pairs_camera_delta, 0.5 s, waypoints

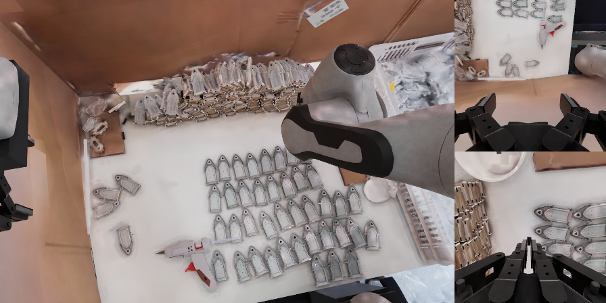R 192 -69 853, -6 26 96, 13 96 -25, 5. L -253 31 400, -1 36 93, 19 92 -35, 85. Camera 901, 0 -32 -95

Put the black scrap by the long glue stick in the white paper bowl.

R: position x=+120 y=-47 z=+16 rotation rx=-0.7 ry=+6.5 rz=-5.1 grip=-5 | L: position x=+0 y=+0 z=+0 rotation rx=+0.0 ry=-0.1 rz=+0.0
